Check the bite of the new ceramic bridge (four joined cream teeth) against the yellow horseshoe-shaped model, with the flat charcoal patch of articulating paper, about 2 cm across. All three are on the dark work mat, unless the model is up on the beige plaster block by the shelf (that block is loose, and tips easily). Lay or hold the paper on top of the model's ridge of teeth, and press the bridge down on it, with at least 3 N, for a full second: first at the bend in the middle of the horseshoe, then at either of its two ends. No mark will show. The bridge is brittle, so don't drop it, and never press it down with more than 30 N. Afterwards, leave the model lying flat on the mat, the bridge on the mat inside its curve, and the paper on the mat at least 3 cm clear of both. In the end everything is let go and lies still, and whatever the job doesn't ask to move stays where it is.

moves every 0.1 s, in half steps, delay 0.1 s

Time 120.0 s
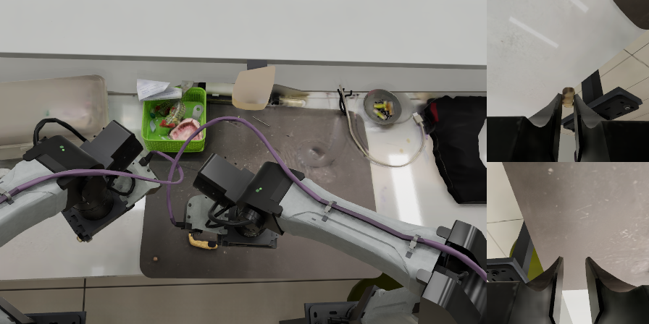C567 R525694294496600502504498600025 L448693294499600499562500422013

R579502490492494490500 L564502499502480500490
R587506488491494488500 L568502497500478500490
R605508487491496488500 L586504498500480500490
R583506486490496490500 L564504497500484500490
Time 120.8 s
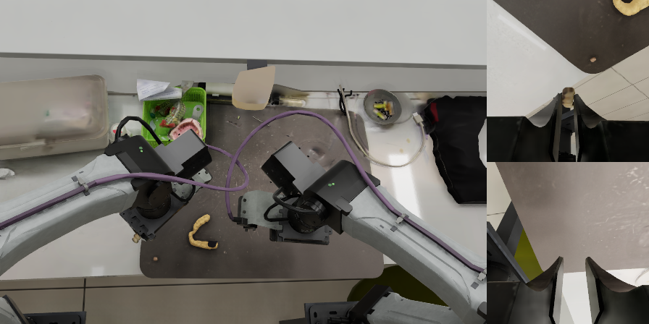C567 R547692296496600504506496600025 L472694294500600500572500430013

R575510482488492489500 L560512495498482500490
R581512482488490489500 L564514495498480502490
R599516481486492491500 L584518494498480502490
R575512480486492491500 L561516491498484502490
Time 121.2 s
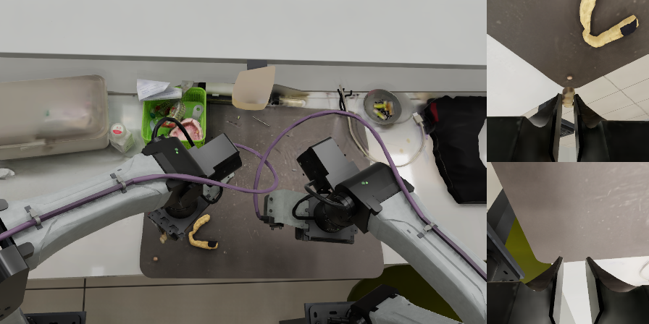C567 R559693297497600505507495600025 L484696295501600501577500436013

R567514477486488493500 L551516490496484504490
R561514477486486493500 L546514492496484504490
R567516477486492493500 L552514492498486504490
R557514477486490495500 L541514486496488506490
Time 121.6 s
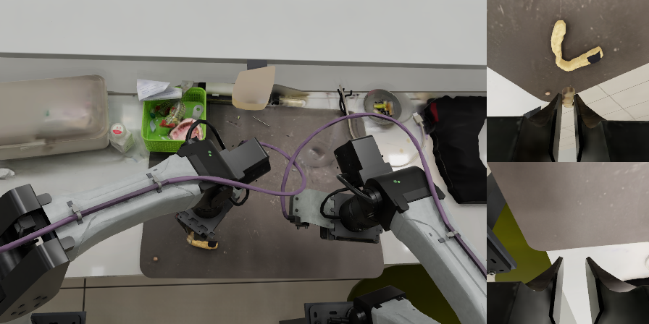C567 R569693297498600506507495600025 L495698295502600502580499441013

R545514476484490495500 L529512483494490508490
R535514476484490497500 L517510489494492508490
R521512475486490497500 L505514488494492508490
R511512473486492497500 L497518484494494510490
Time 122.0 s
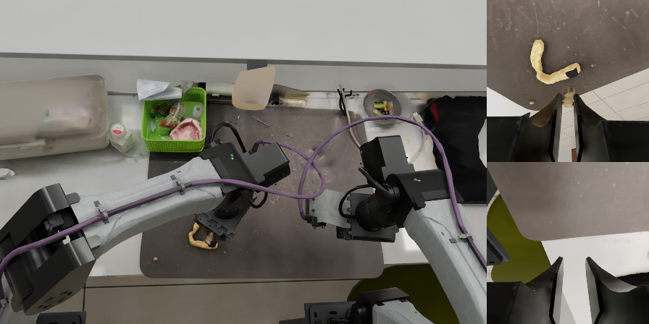C567 R576693298499600506505494600025 L502699295503600502583498444013

R505512472486494497500 L497520484494496510490
R505512472484496497500 L499522486494498508490
R505514472484498497500 L501522488496498508490
R505514472484498497500 L502520490496496506490
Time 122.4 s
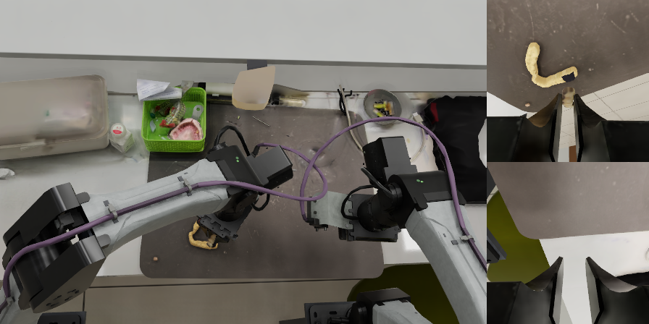C567 R577693297499600505503495600025 L503702295501600501584499445013

R505512476486500497500 L502516490496498504490
R503508482490500500500 L500512492
R502506490492500500500 L500508494
R500504494 L500508494
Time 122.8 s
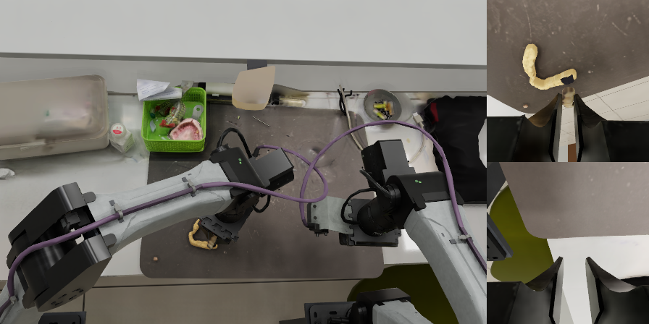C567 R577694295499600501502499600025 L503703294501600501584500446013

L500508494
L500506494
L500504496
hold
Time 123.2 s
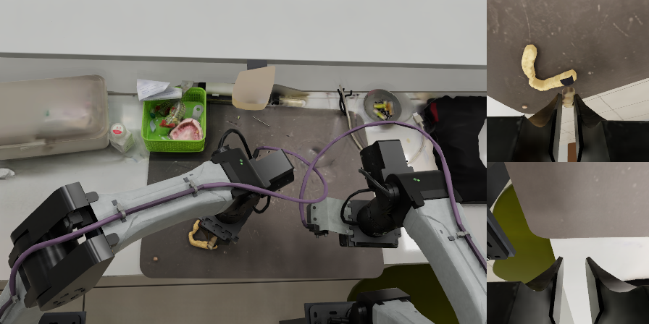C567 R577695294500600499502501600025 L503704294500600500584500446013

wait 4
L496506498
L496512498
L494516498
L494522496
L492526496
L490528496
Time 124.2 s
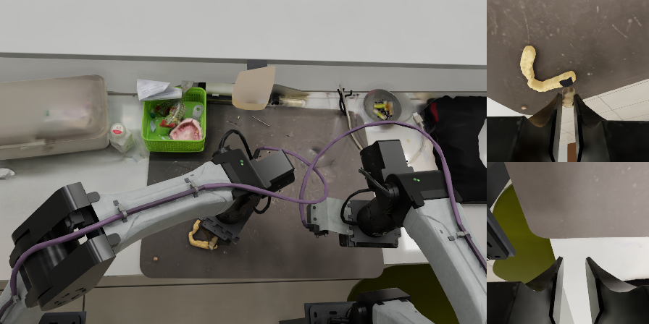C567 R577695294500600499502501600025 L503705294500600500584500446013

L492524496
L496518498
L496514498
L496514498
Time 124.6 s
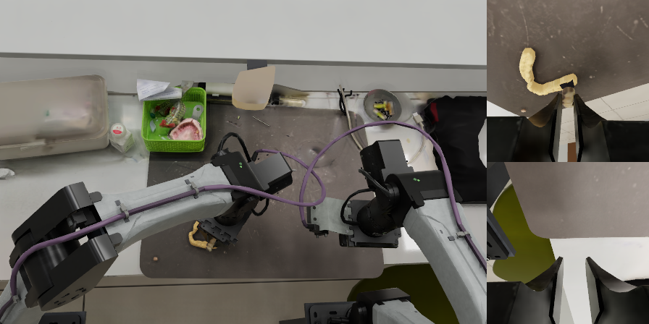C567 R577695294500600499502501600025 L502706294500600500584500446013

L496514498
L494514498
L496510498
L498506498
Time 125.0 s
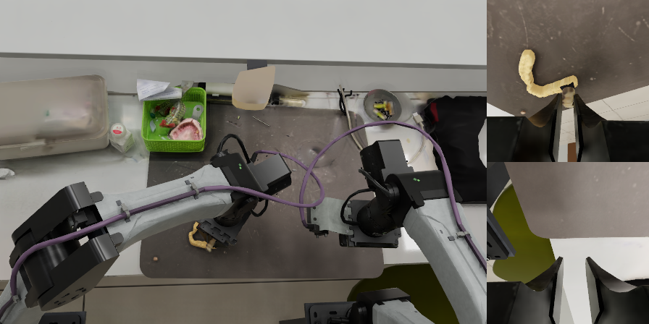C567 R577695294500600499502501600025 L502707293499600500584500446013

hold
hold
hold
hold
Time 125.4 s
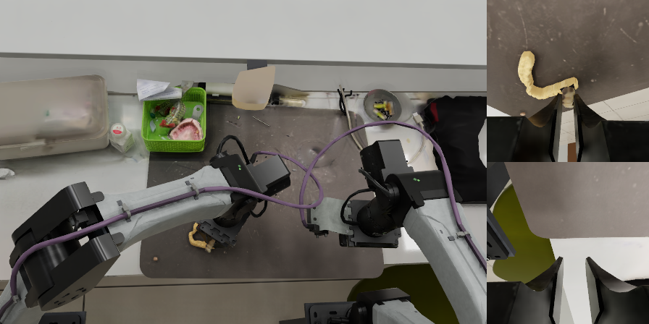C567 R577695294500600499502501600025 L502708293499600500584500446013

L500506500
L498514500
L498512500
L500516500
L502516500
L502518500
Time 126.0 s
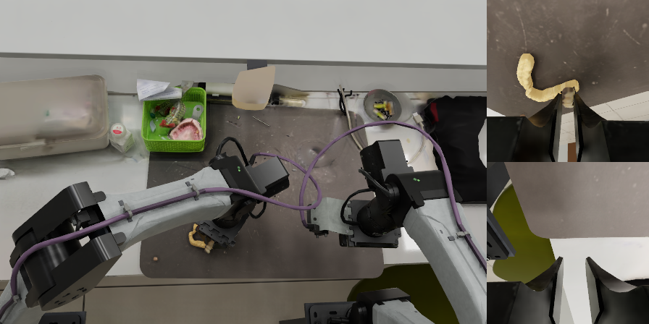C567 R577695294500600499502501600025 L502709293499600500584500446013

L502522500
L500528500
L500530500
L498530500
L498530500
L498530500
L500530500
L500528500
L500530500
L500528500
L498528500
L498528500
L500530500
L500530500
L500528500
L500528500
L498528500
L498530500
L498530500
L498528500
L498530500
L500528500
L500528500
L500528500
L498520500
L498510500
L498500500
L500490500
L502482502
L502474502
L502466502502508500490
L502458502502516500490
L498462508500530502490
L491468514500542502490
L485476519500550502490
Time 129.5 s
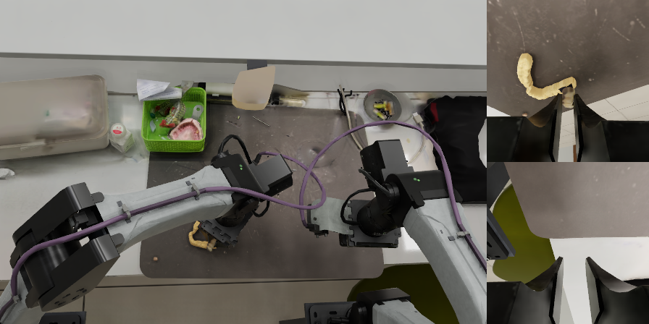C567 R577695294500600499502501600025 L503707294501600501580500441013

L481486521500554504490
L481490523500554506490
L485492525500554504490
L487490521500542504490
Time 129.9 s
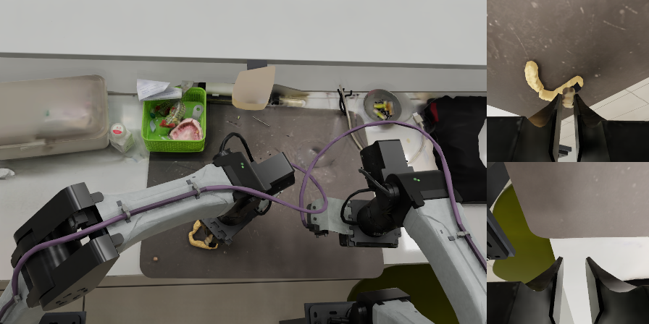C567 R577695294500600499502501600025 L502706296501600501564500423013

L487494517500528504490
L489498516500518504490
L489504514500512504490
L491506514500510504490
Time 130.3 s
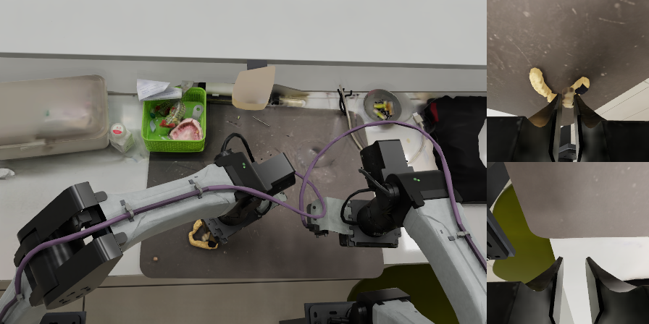C567 R577695294500600499502501600025 L502707297501600500553500415013

L493502514500508502490
L493500514
L495496514
L495496514
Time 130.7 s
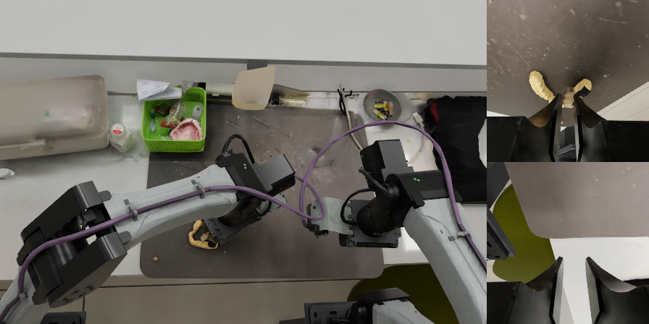C567 R577695294500600499502501600025 L501708297499600500550500413013

L495496514
L495496512
L495496512
L498496506
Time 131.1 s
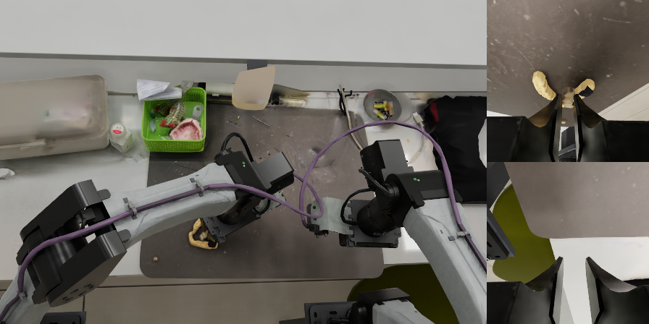C567 R577695294500600499502501600025 L501708298499600500549500413013

L500496504
L502496502
L502496502
hold
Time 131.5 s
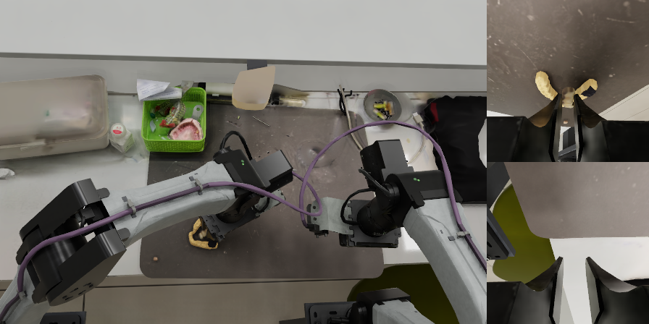C567 R577695294500600499502501600025 L501708298500600500549500413013

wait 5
L496500498
L494504500
L492510502500498502490
L492510504
L492510504
L492510502
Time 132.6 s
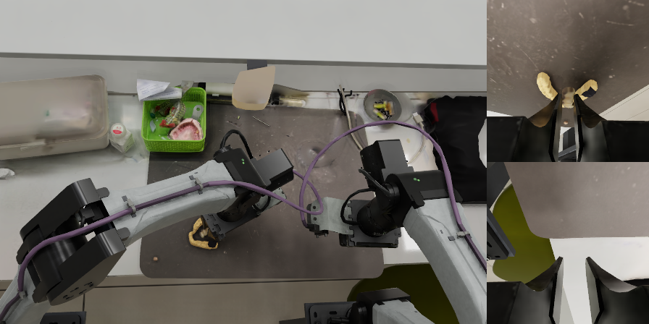C567 R577695294500600499502501600025 L501708299500600500549500413013

L494510500
L494508500
L494508500
L496508500
L498506502
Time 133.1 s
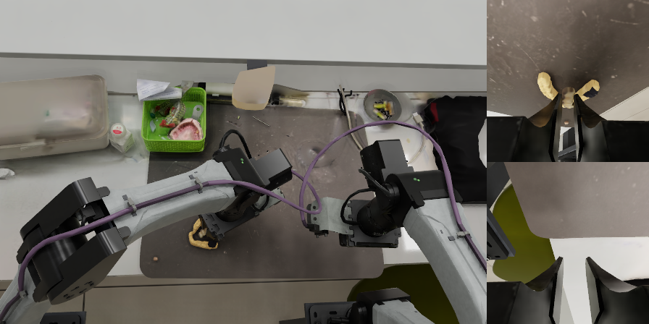C567 R577695294500600499502501600025 L500709299499600499549500413013

L502504502
L504502504
L504500504
L504500504
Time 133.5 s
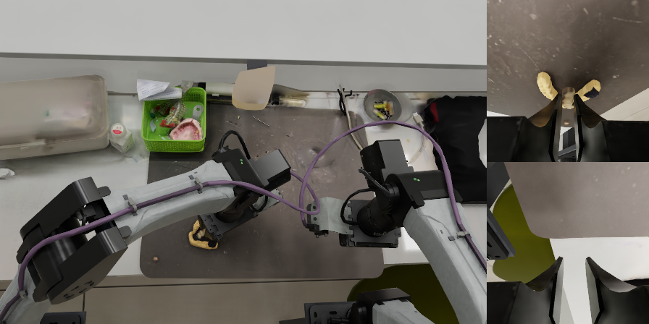C567 R577695294500600499502501600025 L500709299499600499550500413013

hold
hold
hold
hold
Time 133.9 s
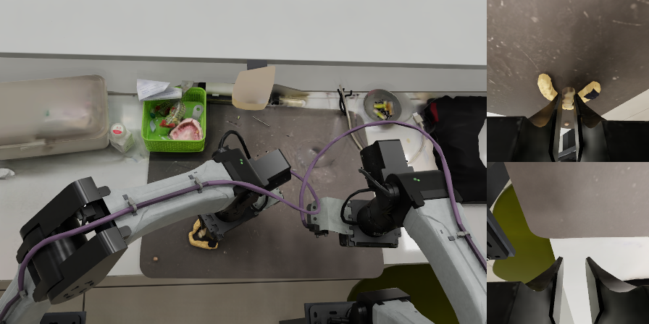C567 R577695294500600499502501600025 L500709299499600500550500413013

L500506500
L500512500
L500512500
L500516500
L500516500
L500514500
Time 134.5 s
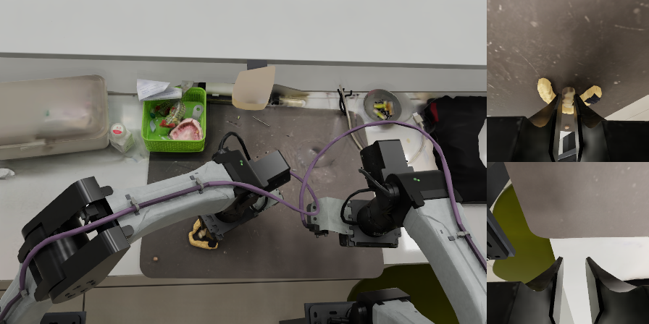C567 R577695294500600499502501600025 L500711299499600500550500413013

L498510500
L500504500
hold
hold
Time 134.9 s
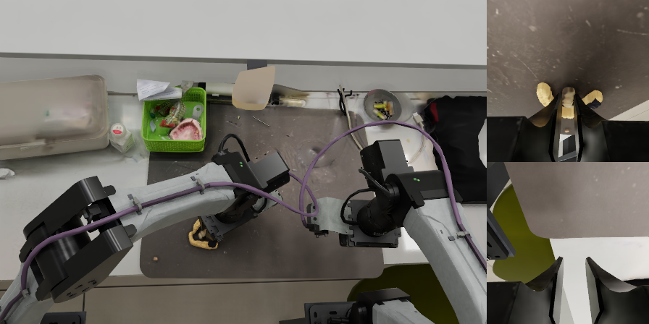C567 R577695294500600499502501600025 L500712299499600500550500413013

hold
L500502500500498500514
L498502500500498500506
hold
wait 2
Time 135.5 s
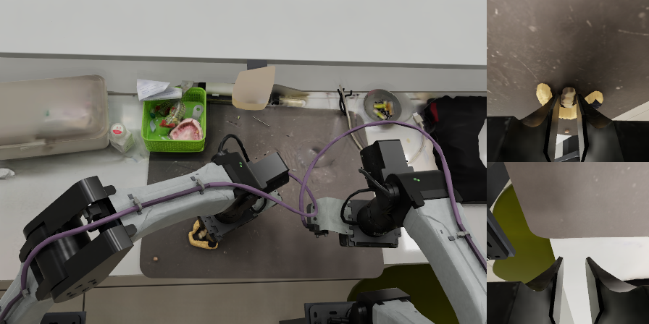C567 R577695294500600499502501600025 L500713299499600500550500413019

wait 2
L500488500
L500478500
L502466500
L502456500
L500446500
L500440498
R492500502500516500500 L494434496
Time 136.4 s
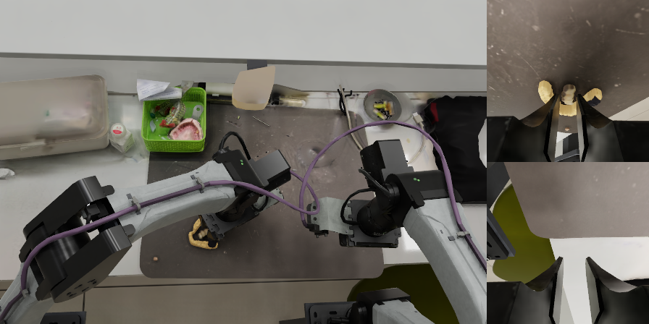C567 R577695294500600499502501600025 L500710300499600500550500413019

R482500501500534500500 L492428498
R474498503502544500500 L466424502
R470498505502546500500 L439420509
R474498505504542500500 L427420511
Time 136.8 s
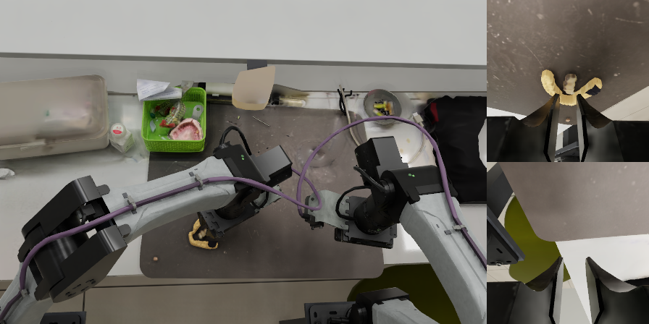C567 R575695294500600498516502599025 L499707300499600499551500414019

R476500507504540500500 L413430510
R476500507504540500500 L412442508500508500500
R474500509504540500500 L406452508498508500500
R480500509504530500500 L432458507500510498500
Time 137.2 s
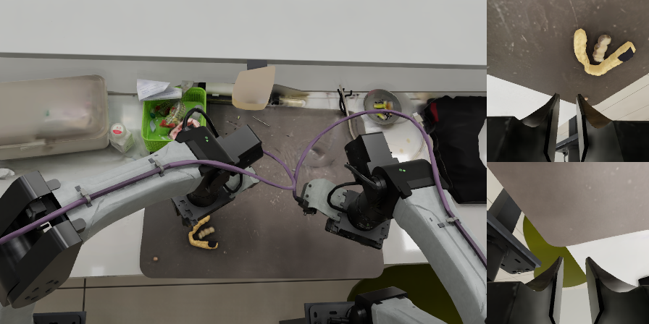C567 R572694294500600497535503594025 L486700303499600499553500415019

R480500507506530500500 L432460507500510498500
R478500507506530500500 L430464507502510496500
R474500509504534500500 L416466508500510498500
R480500509504526500500 L437466511502508496500
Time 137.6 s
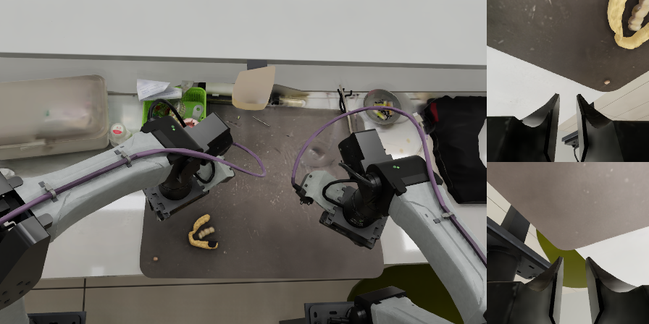C567 R570694293500600497549502587025 L474699305497600498553500415019

R480502509504528500500 L439468515504510494500
R478502509504530500500 L433474513504510494500
R474502509504534500500 L419476512504510494500
R478500509506526500500 L441476517506508492500
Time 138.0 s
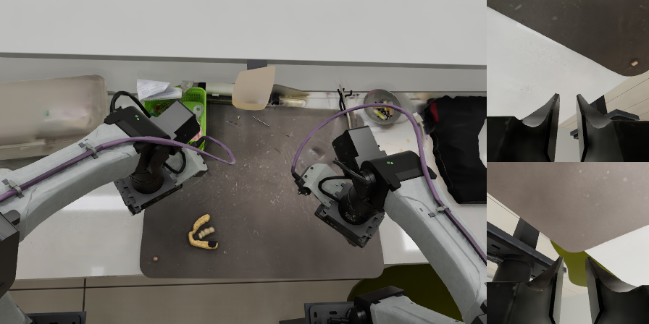C567 R567694294501600497563502578025 L460698307497600496554498416019

R478500509506528500500 L445478519508510492500
R478500509506530500500 L443482521508512492500
R474502509504534500500 L427486521506512494500
R480502509504526500500 L443482519508510494500
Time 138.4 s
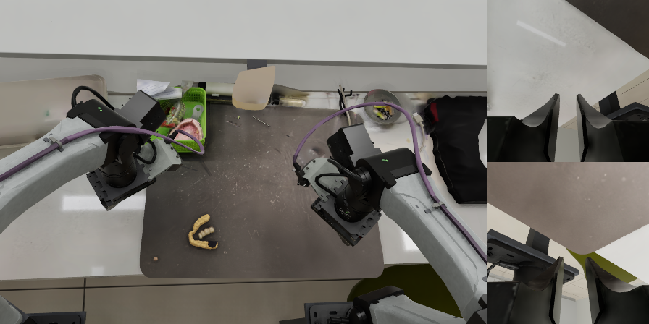C567 R564694294500600498574501568025 L449698310497600496554498416019

R454504508504526500500 L473480513508512494500
R430506509506528500500 L498478508508512494500
R408508508506532500500 L508480504508512494500
R430508509506530502500 L508480504508508494500
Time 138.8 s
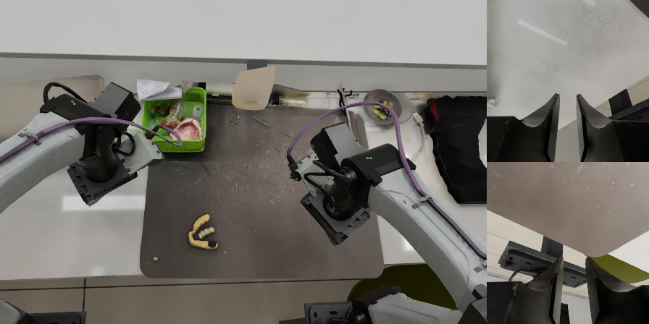C567 R558695294501600497579501561025 L444698311497600496554498416019

R430510509506534502500 L508480502508508494500
R424510506506536502500 L508478502506506494500
R404512503504536502500 L506482500506506494500
R424510504504532502500 L506488500502504496500
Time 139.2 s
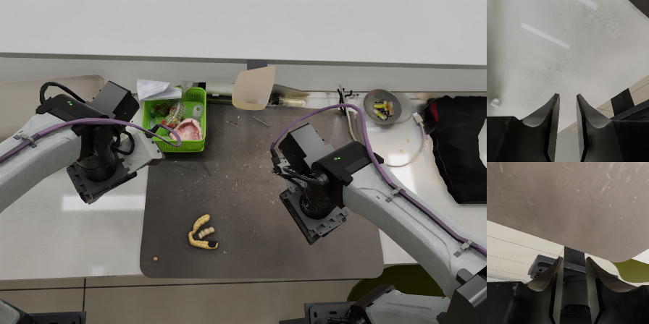C567 R547696294501600498587500549025 L444696312499600499552500415019

R424512506504534502500 L504496498
R418512504504536502500 L504500498
R402514501504536502500
R422512502504530502500
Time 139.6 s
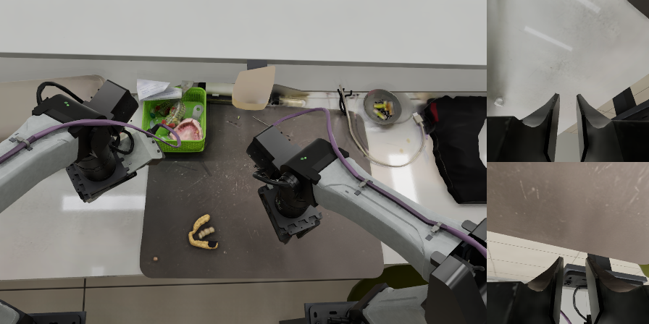C567 R535697294502600498593499536025 L444695312500600500551500414019

R424512502504532504500
R420512500504534502500
R404514499504536502500
R420514498504528502500
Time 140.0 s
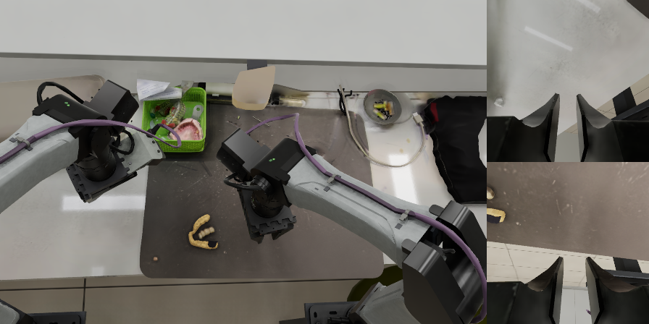C567 R524699294502600498597499522025 L444695312500600500551500414019

R426514498504530502500
R432512499502528502500
R430512499502526502500
R438512497502522502500
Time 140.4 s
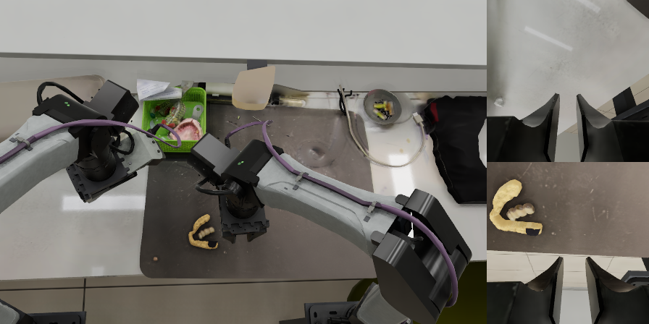C567 R513700294501600499600499509025 L444695312500600500551500414019

R448512496502520502500
R458510496502516500500
R466516496500512500500
R474518497500508500500
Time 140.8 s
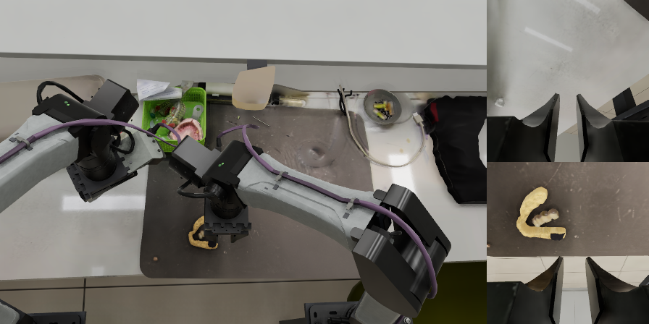C567 R506701293501600499600499500025 L445695312500600501551500414019

R480522497500506500500
R478522497
R476522497502504502500
R476522497
